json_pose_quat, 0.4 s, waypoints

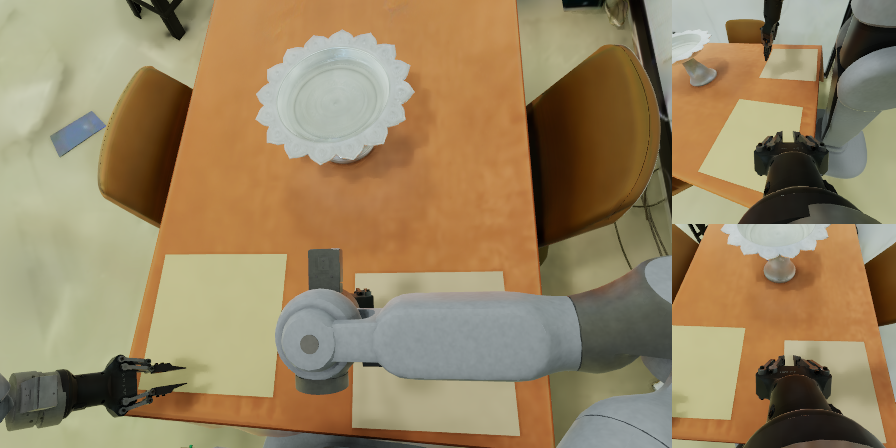R 325 -61 101, 36 3 -93, 5 -100 -1, 20. L 166 232 97, 22 -56 -80, -96 -26 -9, 24. Camera 159 -186 849, 36 20 -91, 8 -98 -18
{"right": {"position": [0.325, -0.061, 0.101], "rotation": [0.011, -0.983, -0.026, -0.184], "gripper": 0.020}, "left": {"position": [0.166, 0.232, 0.097], "rotation": [0.158, 0.744, -0.589, 0.273], "gripper": 0.024}}

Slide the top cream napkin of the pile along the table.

{"right": {"position": [0.324, -0.057, 0.082], "rotation": [0.004, -0.987, -0.019, -0.160]}, "left": {"position": [0.145, 0.232, 0.065], "rotation": [0.168, 0.723, -0.628, 0.234]}}
